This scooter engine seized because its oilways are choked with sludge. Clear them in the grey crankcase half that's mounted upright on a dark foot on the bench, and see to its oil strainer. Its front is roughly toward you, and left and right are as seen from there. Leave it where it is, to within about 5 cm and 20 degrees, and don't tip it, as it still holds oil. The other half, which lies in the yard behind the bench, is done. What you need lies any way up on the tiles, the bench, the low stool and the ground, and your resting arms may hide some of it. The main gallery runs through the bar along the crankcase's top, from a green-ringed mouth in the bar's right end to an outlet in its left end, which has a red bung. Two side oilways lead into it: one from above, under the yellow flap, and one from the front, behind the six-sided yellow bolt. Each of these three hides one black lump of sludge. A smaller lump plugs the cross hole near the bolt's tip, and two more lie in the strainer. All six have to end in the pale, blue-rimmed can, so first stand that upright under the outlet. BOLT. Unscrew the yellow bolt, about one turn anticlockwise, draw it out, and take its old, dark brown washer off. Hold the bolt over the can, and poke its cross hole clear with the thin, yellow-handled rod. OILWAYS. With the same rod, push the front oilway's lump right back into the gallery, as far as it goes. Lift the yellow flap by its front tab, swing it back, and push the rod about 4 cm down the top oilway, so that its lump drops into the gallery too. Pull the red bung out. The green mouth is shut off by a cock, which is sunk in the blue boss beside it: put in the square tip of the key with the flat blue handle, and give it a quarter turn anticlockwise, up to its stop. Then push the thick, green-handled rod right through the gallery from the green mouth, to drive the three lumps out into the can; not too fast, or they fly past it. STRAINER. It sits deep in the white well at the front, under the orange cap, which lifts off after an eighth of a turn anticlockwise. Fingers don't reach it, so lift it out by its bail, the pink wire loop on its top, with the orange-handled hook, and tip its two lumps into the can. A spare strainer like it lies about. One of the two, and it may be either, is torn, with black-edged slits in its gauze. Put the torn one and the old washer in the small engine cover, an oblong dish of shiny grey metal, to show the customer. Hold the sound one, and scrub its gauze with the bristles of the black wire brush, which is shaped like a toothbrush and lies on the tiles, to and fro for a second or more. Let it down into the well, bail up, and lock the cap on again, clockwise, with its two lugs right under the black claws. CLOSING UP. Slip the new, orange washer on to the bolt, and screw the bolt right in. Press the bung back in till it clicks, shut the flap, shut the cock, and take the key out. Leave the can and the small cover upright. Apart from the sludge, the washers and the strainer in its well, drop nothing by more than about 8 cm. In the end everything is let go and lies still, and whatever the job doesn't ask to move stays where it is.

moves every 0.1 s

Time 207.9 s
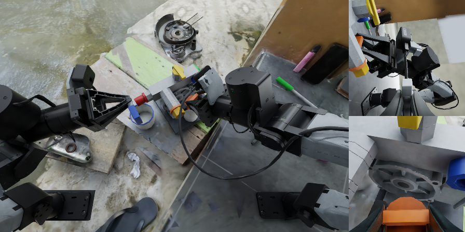C567 R513610305437559551564502577040 L476581289594501533504401491010

R495501489500467500490
R495501490500468500490
R497502491500470499490
R498501493500472499490
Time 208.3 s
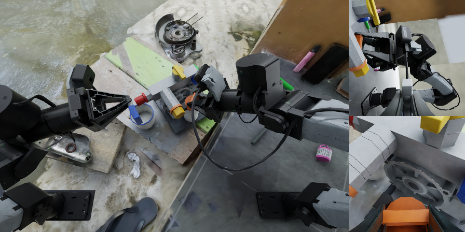C567 R513610305425558532541502591040 L476581289594501533504401491010

R499501495500473498490
R499501497500481498490
R499500499501489499490
R498496499501496500490
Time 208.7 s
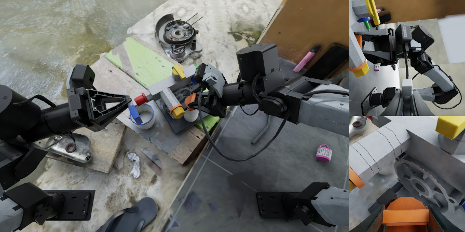C567 R513610305421558519525502597040 L476581289594501533504401491010

R497492501
R497487501
R498483501
R498484502
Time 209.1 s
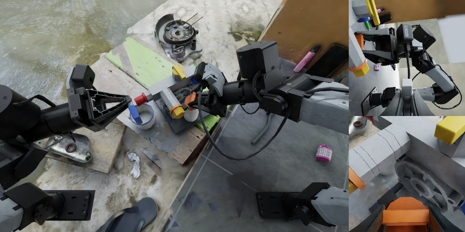C567 R512609305421559519525502597040 L476581289594501533504401491010

R498486501
R499489500
R499491500
R499490500
